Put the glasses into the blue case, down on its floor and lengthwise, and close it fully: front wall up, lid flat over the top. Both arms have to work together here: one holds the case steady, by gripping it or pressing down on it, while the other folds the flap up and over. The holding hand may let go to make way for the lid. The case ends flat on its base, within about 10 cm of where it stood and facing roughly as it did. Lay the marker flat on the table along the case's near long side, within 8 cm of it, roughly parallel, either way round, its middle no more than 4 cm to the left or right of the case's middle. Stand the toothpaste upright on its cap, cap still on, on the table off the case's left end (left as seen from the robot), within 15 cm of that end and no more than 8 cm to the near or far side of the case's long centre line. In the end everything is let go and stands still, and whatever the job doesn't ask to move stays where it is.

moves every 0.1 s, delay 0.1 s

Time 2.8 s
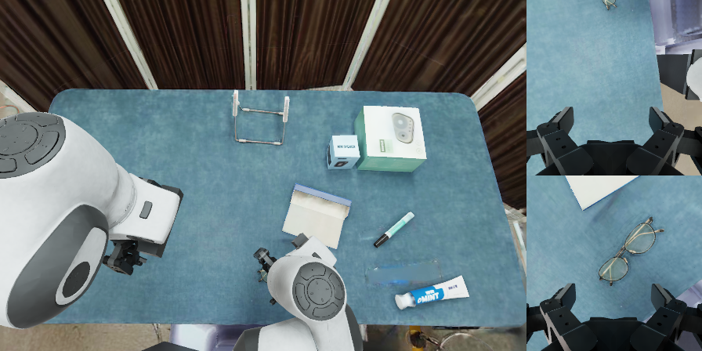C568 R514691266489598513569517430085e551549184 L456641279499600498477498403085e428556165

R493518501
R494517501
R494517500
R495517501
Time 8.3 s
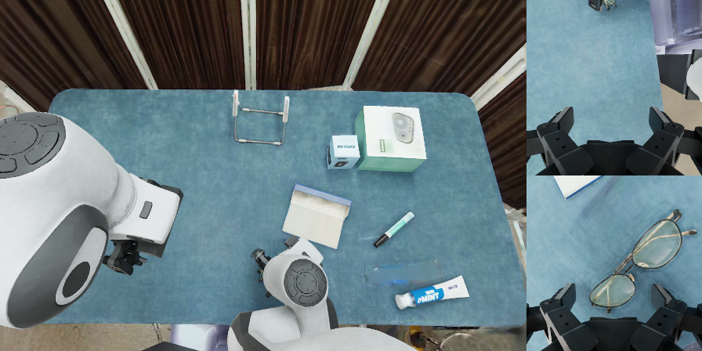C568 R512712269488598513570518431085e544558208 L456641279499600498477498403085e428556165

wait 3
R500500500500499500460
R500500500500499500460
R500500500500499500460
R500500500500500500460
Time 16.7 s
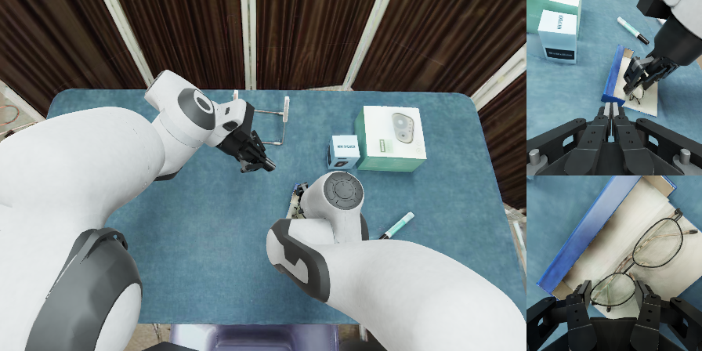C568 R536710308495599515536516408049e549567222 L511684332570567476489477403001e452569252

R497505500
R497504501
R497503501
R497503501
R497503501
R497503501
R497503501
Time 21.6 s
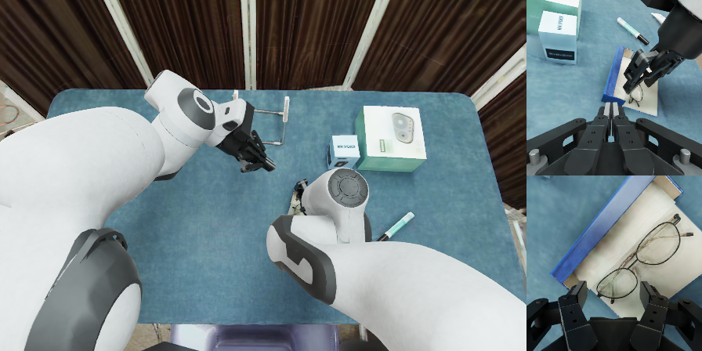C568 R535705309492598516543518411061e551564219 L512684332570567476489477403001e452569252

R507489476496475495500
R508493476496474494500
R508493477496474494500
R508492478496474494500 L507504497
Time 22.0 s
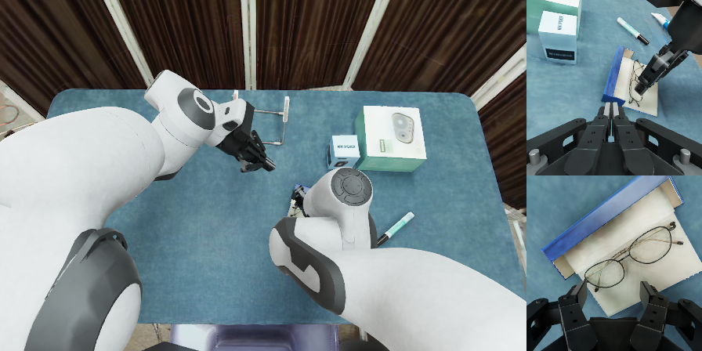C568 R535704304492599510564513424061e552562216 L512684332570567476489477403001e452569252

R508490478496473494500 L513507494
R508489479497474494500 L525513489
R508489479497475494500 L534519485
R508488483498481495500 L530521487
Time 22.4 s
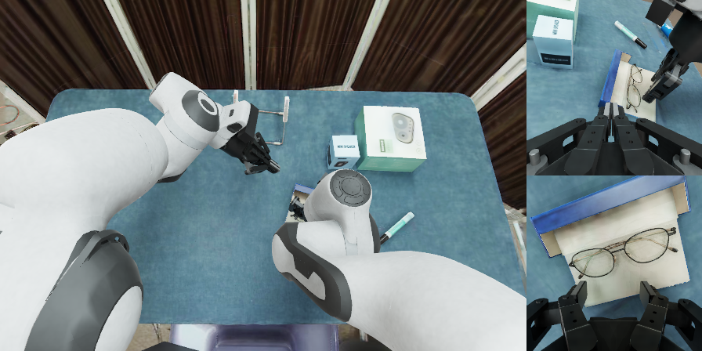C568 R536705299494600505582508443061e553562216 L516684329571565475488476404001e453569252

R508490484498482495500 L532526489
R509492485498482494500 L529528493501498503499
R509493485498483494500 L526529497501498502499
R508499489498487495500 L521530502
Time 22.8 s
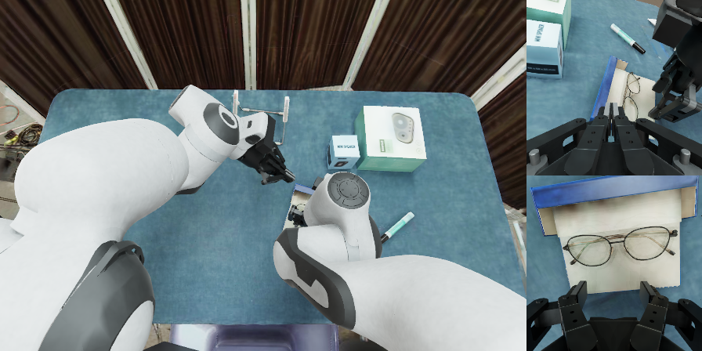C568 R537706295496600502591505458061e554561215 L525687324571565475488476404001e456570252

R508503493499491496500 L516530507
R508506496499493496500 L512528511
R507507499499495497500 L510524514
R507508502500496497500 L510522515
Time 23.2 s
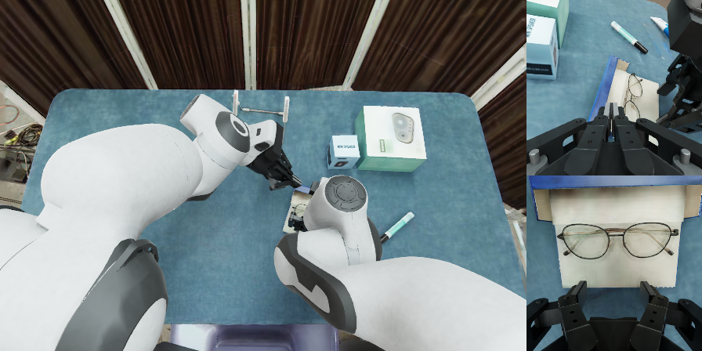C568 R538707293498600500594502466061e554561215 L529692323571565475489475404001e458572253

R506509504500497497500 L510520515
R506509506501498497500 L510520514
R505509507501498498500 L510521513
R505509509501498498500 L509521513
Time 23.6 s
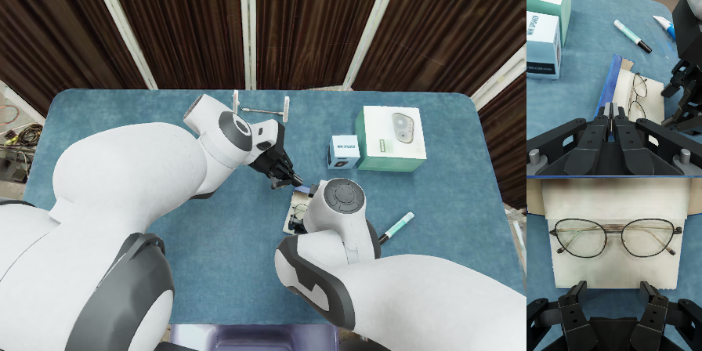C568 R538710292498600499595502468061e554562217 L530694325572565475489475404001e459574255

R506507509501498498500 L509520512
R505504510501498497500 L508518511
R505501510501498497500 L507516510
R504499510501499497500 L506515509
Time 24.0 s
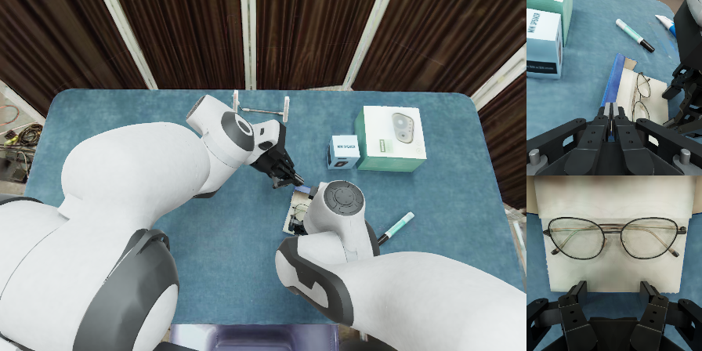C568 R538713292498600499595502468061e554564219 L531695326572565475489475404001e459576256

R504498509 L506514509
R505499509 L505513507
R505499508 L504510505
R505499508 L502506504
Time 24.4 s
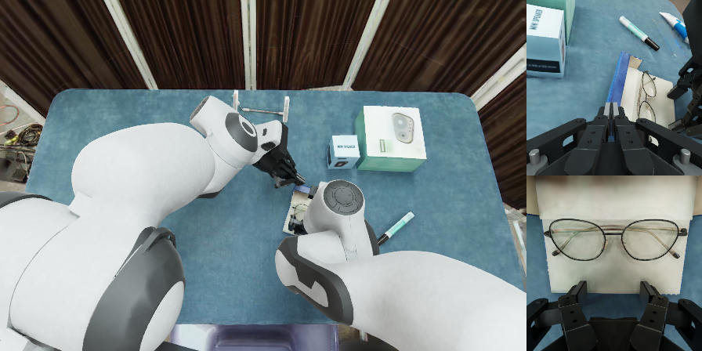C568 R538713292498600499595502468061e554564219 L532698327571566476490476404001e460577257

R505499508 L500504504
R505499508 L500503504
R505499508 L500503503
R504499507 L499503503
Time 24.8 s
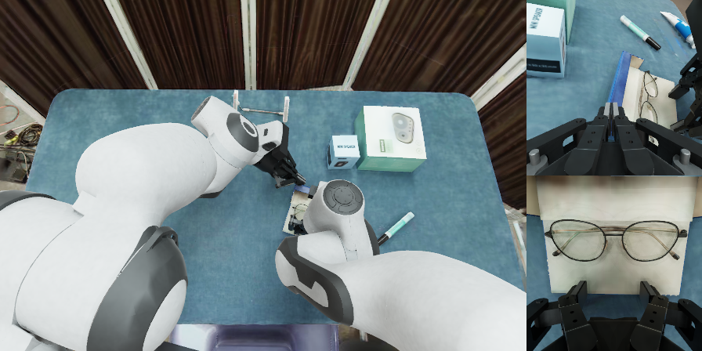C568 R539713293498600499595502469061e554564219 L533698327571566476490476404001e461578258

R503500505 L499503503
R502500502 L499503503
L499503503
L499503503
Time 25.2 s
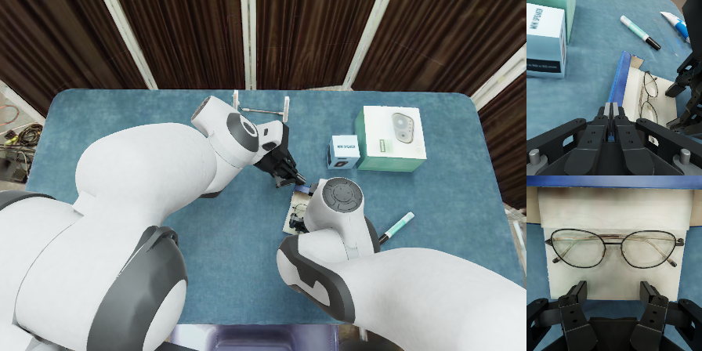C568 R539713294499600500595501469061e554564219 L533698327571566476490476403001e461578258

L499503502
L500503502
L500503501
L500502501
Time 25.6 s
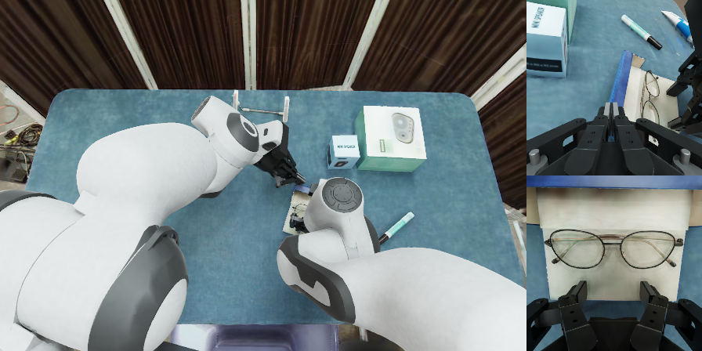C568 R539713294500600500595500469061e554564219 L533699328571566476490476403001e461578258

hold
hold
hold
hold
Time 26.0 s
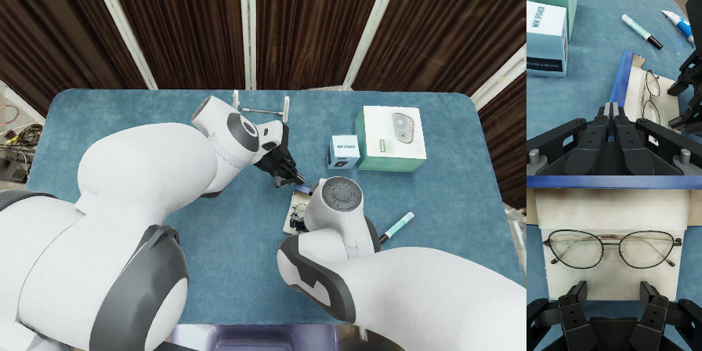C568 R540713294500600500595500469061e555564219 L533699328571566476490476403001e461578258

R501500505 L500505500
R503500511 L500509500
R504500517 L500513499
R506501520 L500516500
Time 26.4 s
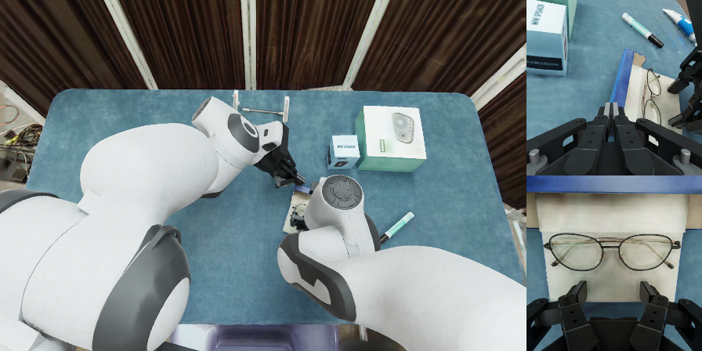C568 R540712296500600500595500468061e555565220 L532700328571567476490476403001e461579258

R506502521 L500512500
R507503521 L500508500
R507504521 L500508499
R508504522 L500508499
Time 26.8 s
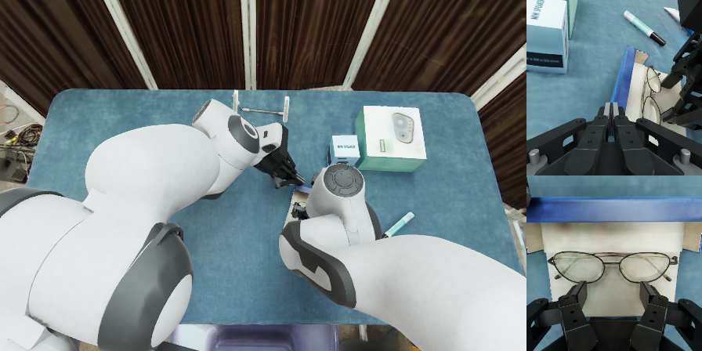C568 R542711301501600500594499467061e555566222 L533702328571567477490477403001e461580259

R506505516 L500508499
R506506515500497501500 L500508499
R506506513500497501500 L500508498
R506506512500497501500 L500508498
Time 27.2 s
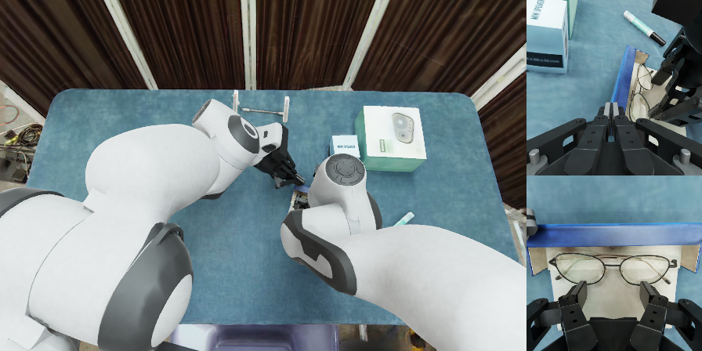C568 R543711306501600500594499466061e555568224 L533702328571567477490477403001e461580259

R506506510499497501500 L500508498
R506506509499497502500 L500508498
R505506510499497502500 L500508498
R505507510500497502500 L500508498
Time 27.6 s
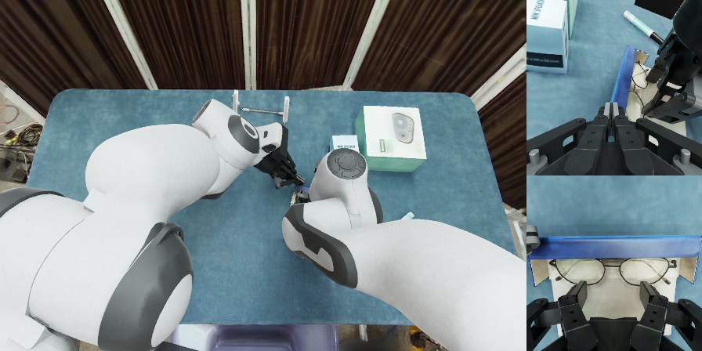C568 R544711309501600500594499467061e556569225 L533702328571567477490477403001e461580259

R504507510500497502500 L500508498
R503507507500497502500 L500508498
R502507505499497502500 L500508498
R501507503499497502500 L500508498
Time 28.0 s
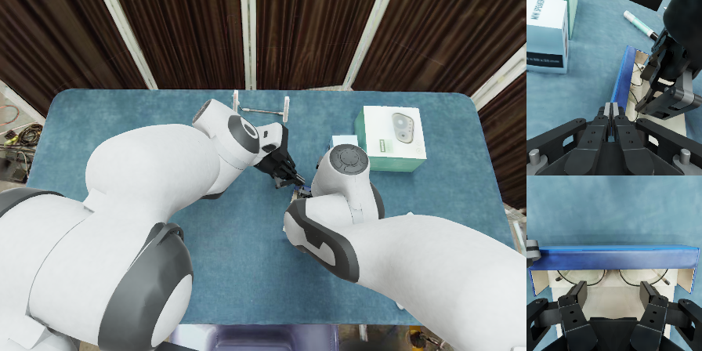C568 R545711311501600501594499467061e556570226 L533702328571567477490477403001e461580259

R501507502499497502500 L500508498
R501507502 L500508498
R501507501 L500508498
R501507501 L500508498
R501507501 L500508498
R501507501 L500508498
R501507501 L500508498
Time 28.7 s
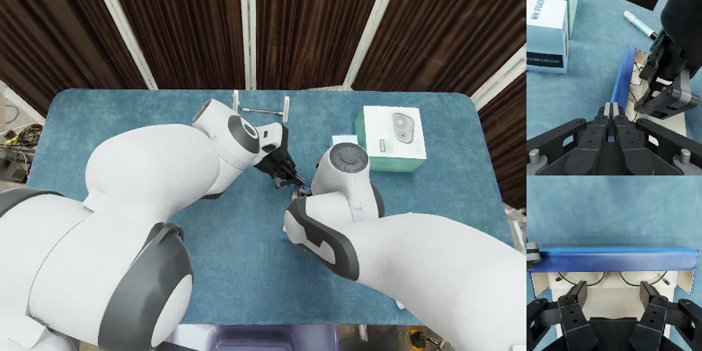C568 R545711311501600500594499467061e556570226 L533702328571567477490477403001e461580259

R500507501 L500508498
R500507500 L500508498
R499507500 L500508498
R499506500 L500508498
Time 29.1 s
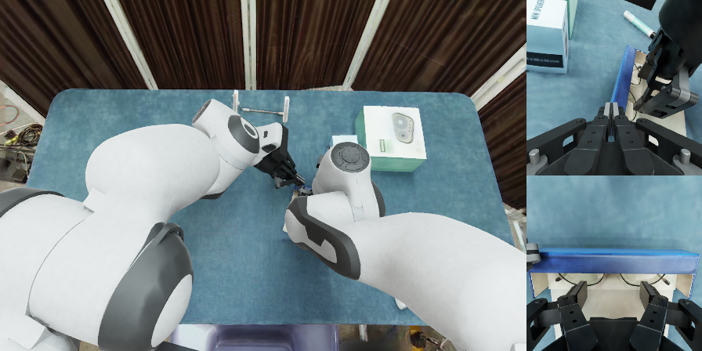C568 R546711312501600500595499469061e557570226 L533702328571567477490477403001e461580259

R497501493501500501500 L500508498
R495495487502500501500 L500508498
R491487475505500500500 L500508498
R488478464507500499500 L500508498
R488477463506500499500 L500508498
R485475455510501497500 L500508498
R484475451514502496500 L500508498
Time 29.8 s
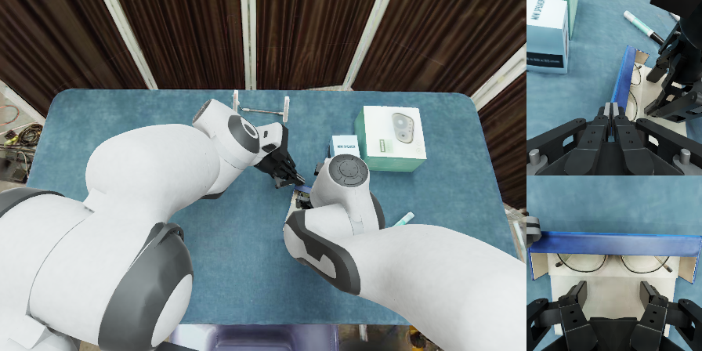C568 R544710307501600504595500470061e555567223 L533702328571567477490477403001e461580259

R486478452514502496500 L500508498
R485482446515502496500 L500508498
R486483446516502496500 L500508498
R485484450516502498500 L500508498
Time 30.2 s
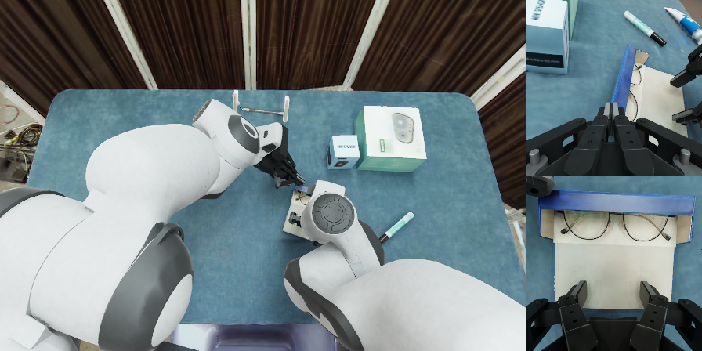C568 R540708297508598518596497471061e550562215 L533702328571567477490477403001e461580259

R484491456514502500500 L500508499
R484497464512502501500 L500508500
R485502473509502502500 L500508500
R487506482506502502500 L500508500
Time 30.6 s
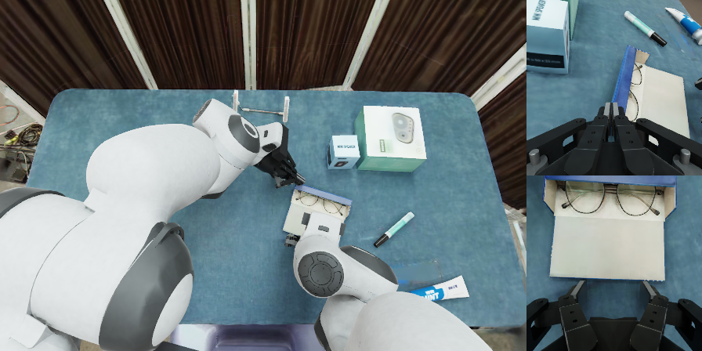C568 R539707286513594532596497471061e539560209 L533702329571566477490477403001e461580259

R491511490503502502500 L500508500
R494513495501502502500 L500508500
R497512498501502503500 L500508500
R498508502501503504500 L500508500
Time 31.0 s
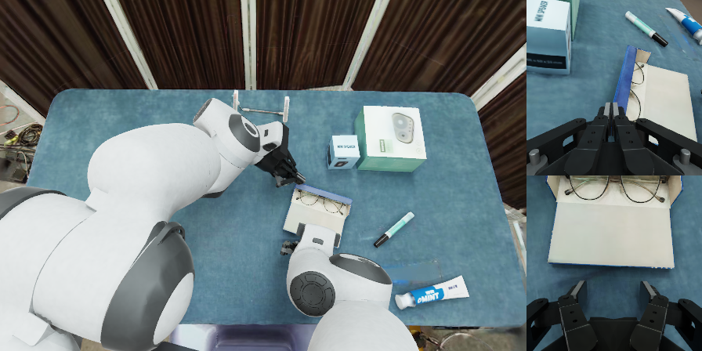C568 R537710284514593535596497471061e525565207 L533702329571566477490477403001e462580260

R496507503501503504500 L500507500
R494504502501503504500 L499507499
R493502500501503504500 L500507499
R492501499501503505500 L500507500
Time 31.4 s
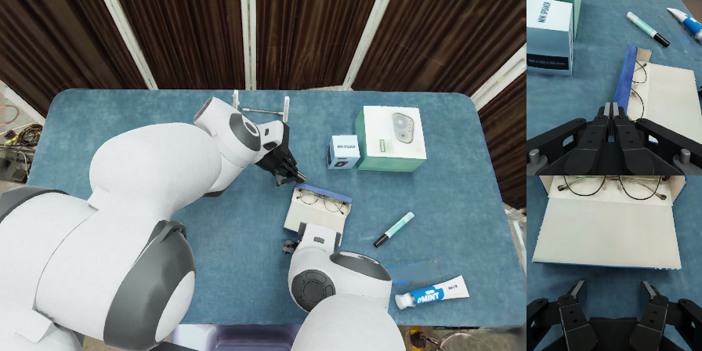C568 R538711285515592535596496472061e522567209 L533702330571566478490478403001e462581260

R492501498501503505500 L500507499
R492500497501504505500 L499506499
R492500498501504505500 L499506498
R492499498501504505500 L498506497
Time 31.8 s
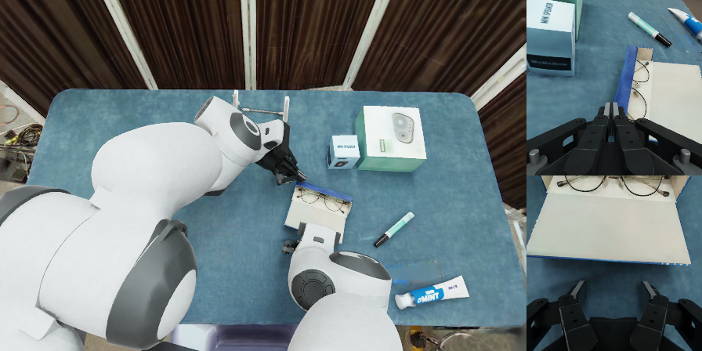C568 R538712285514592535596496472061e521568209 L534702331571566478490478403001e462582260

R492499498501504505500 L498506496
R492499498501504505500 L498506495
R492499498501504505500 L498505495
R492499498501503505500 L498505495
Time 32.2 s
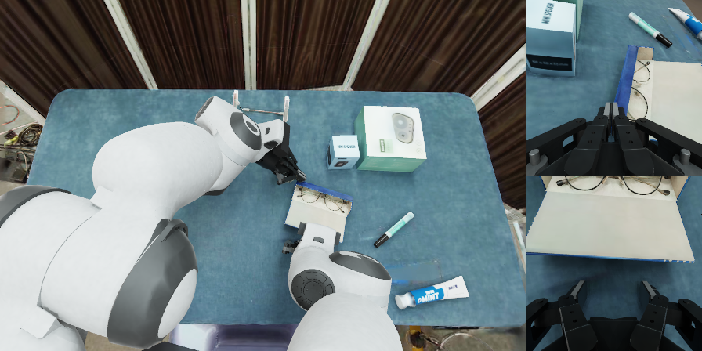C568 R538712285514592535596496472061e521568209 L534702331571566478490478403001e462582261

R494500497501503504500 L498505495
R496500497500502502500 L498505495
R498501497 L498505495
R498500497 L498505495
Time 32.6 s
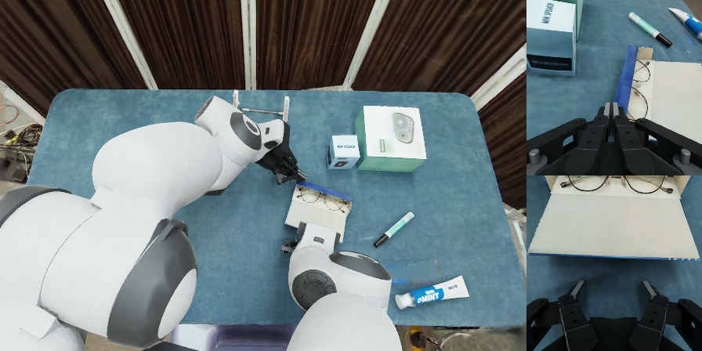C568 R537712285512593536596499470061e521568209 L534702331571566478490478403001e462582261

R498500497 L498505495
R498500497 L498505495
R498500497 L498505495
R498500497 L498505495
R498500497 L498505495
R498500497 L498505495
R499500497 L498505495
R500500497 L498505495
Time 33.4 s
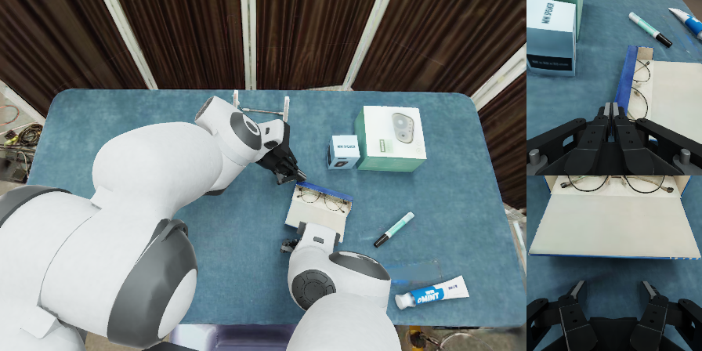C568 R537712285512593536595499470061e521568209 L534702331571566478490478403001e462582261

R501500497 L498505495
R501500497 L498505495
R501500497 L498505495
R503498502 L498505495
R505495507 L498505495
R506492514 L498505495
R506487521501500501500 L498505495
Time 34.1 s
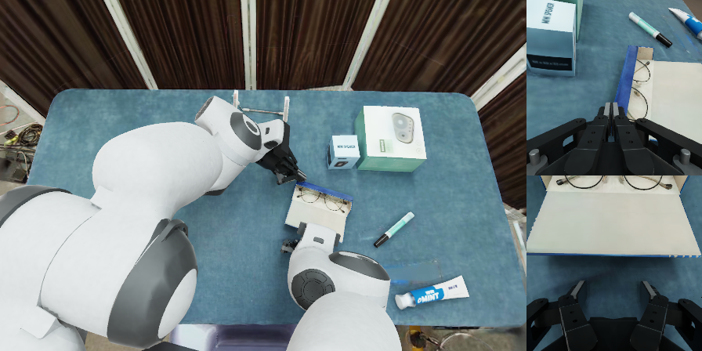C568 R537713285513593535595499468061e522568210 L534702331571566478490478403001e462582261

R507484525 L498505495
R500500500500500500500 L500500500500500500499
hold
R500500498
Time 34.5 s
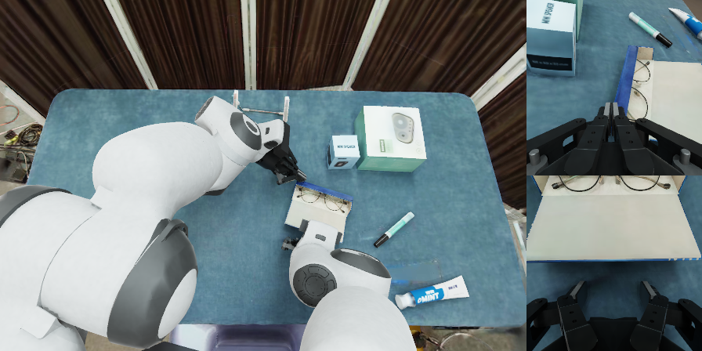C568 R537713286512593534594500466061e525567212 L534702331571566478490478403001e462582261

R499500498
R499500498
R500500498
R500500498
R500497499 L500501499
R500493499501498499500 L499503498
R500489500501497499500 L499504498
R500486502501497499500 L499505497
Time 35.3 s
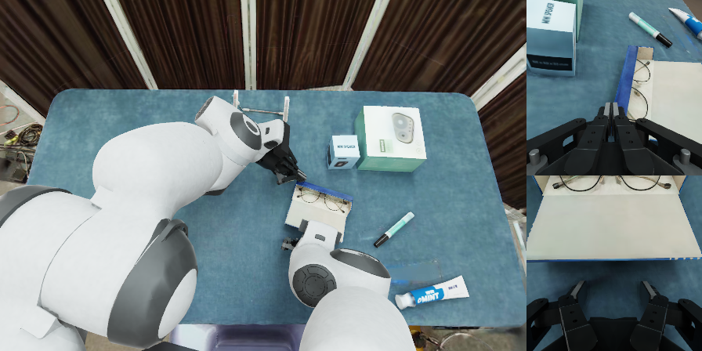C568 R537713286512593534594500466061e525567211 L534702331571566478490478403001e462582261

R501486504501497499500 L499505497
R502484507501496499500 L499505497
R502485509501496499500 L499505497
R503487511501496499500 L499505497
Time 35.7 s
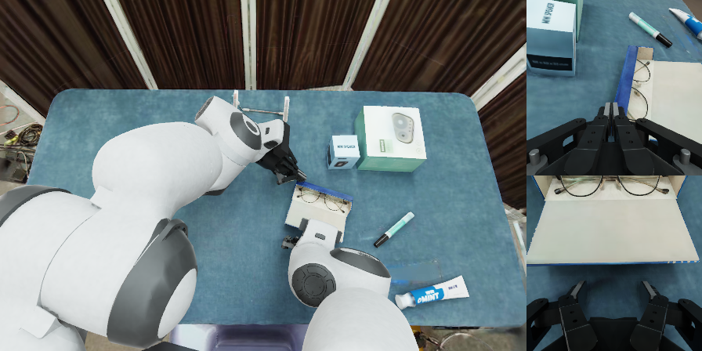C568 R537712287513593535594500465061e526567211 L534702331572566478490478403001e462582261

R504488513500495499500 L499505497
R505490514500495499500 L499505497
R505490515500495500500 L499505497
R505489516501495500500 L499505497
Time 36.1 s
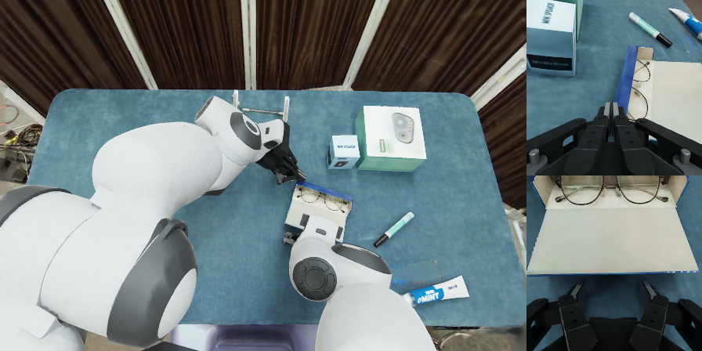C568 R538711289513593534594500465061e530565212 L534702331572566478490478403001e462582261

R505490516501495499500 L499505497
R505490516501496499500 L499505497
R504490516500496499500 L499505497
R504489517500496499500 L499505497
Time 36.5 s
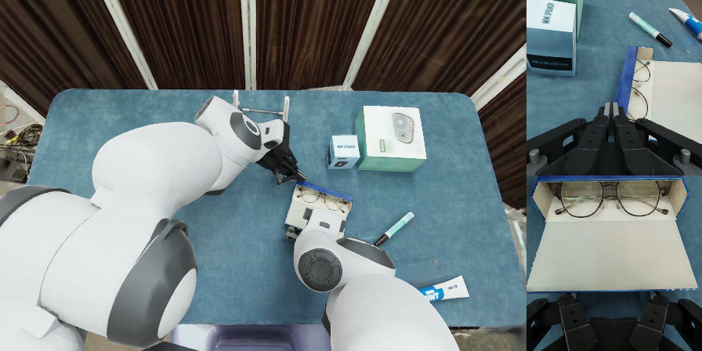C568 R539711293512593534594500466061e534565214 L534702331572566478490478403001e462582261

R506485519500496499500 L499505497
R507482521501497499500 L499505496
R509479524 L499505496
R509478526501498499500 L499505496
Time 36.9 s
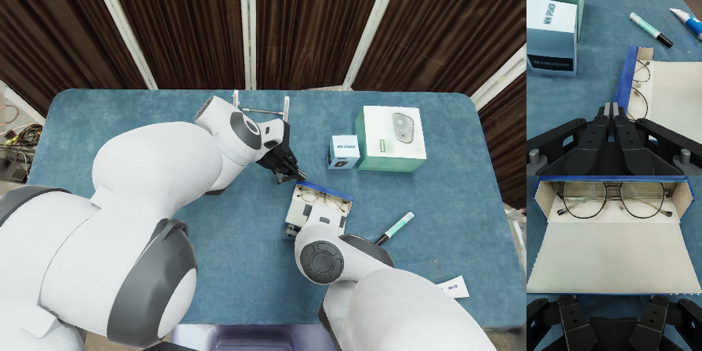C568 R539711294511594532595500467061e539564215 L534702332572566478490479403001e462582261

R510479527 L499505495
R510480526499498499500 L498506495
R509481524499497499500 L498506495
R509483522498497500500 L498506495
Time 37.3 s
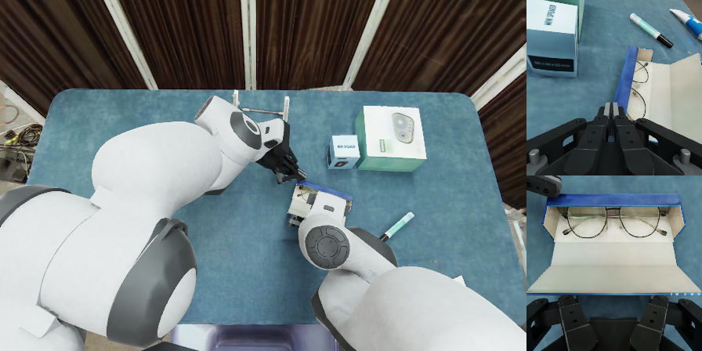C568 R541706299511594532594500466061e547562215 L534702332572566478490479403001e462582261

R508485520497497500500 L498506495
R508486519496497500500 L498506495
R508487519496497500500 L498506495
R508488519496497500500 L498506495
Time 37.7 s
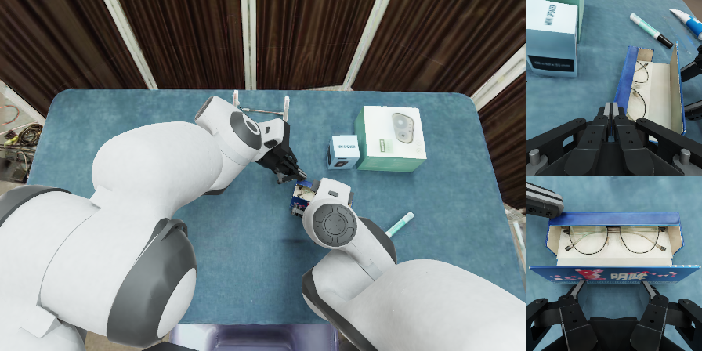C568 R542704304509596528594501466061e552562215 L534702332572566478490479403001e462582261

R509491521496497500500 L498506495
R510494522495497500500 L498506495
R509498522494497500500 L493497496
R508501522494497501500 L489487497
